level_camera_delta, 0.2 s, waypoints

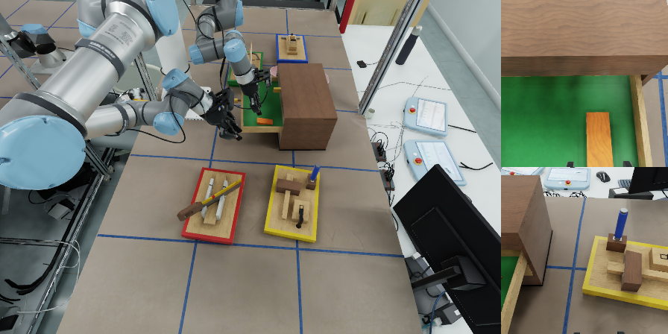R -36 730 662, 62 79 1, 1 0 -100, 37. L 49 806 881, 34 94 0, 0 0 -100, 48. Camera 1006, 1 82 57, 100 -1 0

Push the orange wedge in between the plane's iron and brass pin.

R500500500500500500499 L497502494500501499501
